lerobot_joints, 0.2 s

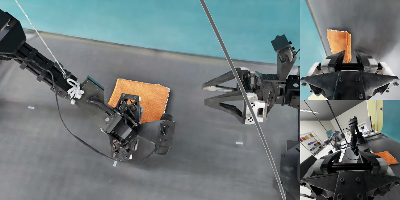R joints 8 -55 70 -3 -13 24, -42 -190 287, -14 99 -2, 92 13 -36, 66. L joints -9 33 1 43 55 -30, 55 2 27, 63 -1 -77, -77 0 -63, 35. Camera -748 -206 1027, 66 13 -74, 20 -98 0
{"right_j1.pos": 7.6, "right_j2.pos": -55.4, "right_j3.pos": 69.7, "right_j4.pos": -2.7, "right_j5.pos": -13.1, "right_j6.pos": 24.0, "right_grip.pos": 100, "left_j1.pos": -9.2, "left_j2.pos": 33.4, "left_j3.pos": 1.2, "left_j4.pos": 43.3, "left_j5.pos": 54.9, "left_j6.pos": -29.9, "left_grip.pos": 52}

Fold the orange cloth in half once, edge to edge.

{"right_j1.pos": 7.6, "right_j2.pos": -55.4, "right_j3.pos": 69.7, "right_j4.pos": -2.7, "right_j5.pos": -13.1, "right_j6.pos": 24.0, "right_grip.pos": 100, "left_j1.pos": -8.8, "left_j2.pos": 35.0, "left_j3.pos": 1.2, "left_j4.pos": 43.4, "left_j5.pos": 54.9, "left_j6.pos": -30.2, "left_grip.pos": 51}
